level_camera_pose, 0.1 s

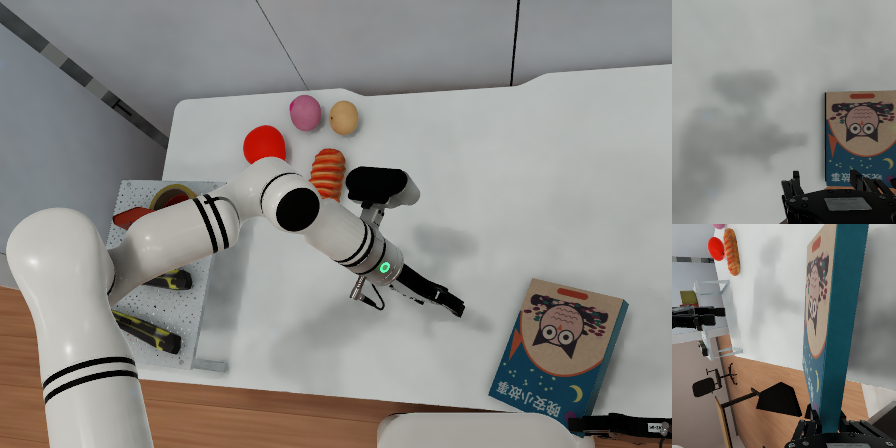R 126 834 -46, -86 51 0, 50 84 -22, 22. L -54 773 123, 40 89 -22, 81 -45 -37, 62. Camera 919, -24 92 30, 97 26 0
R532709239414551500550584478022 L487693281540589478581455463062

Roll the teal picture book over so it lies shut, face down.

R528704240421562497560575473000 L487693281540589478581455463063
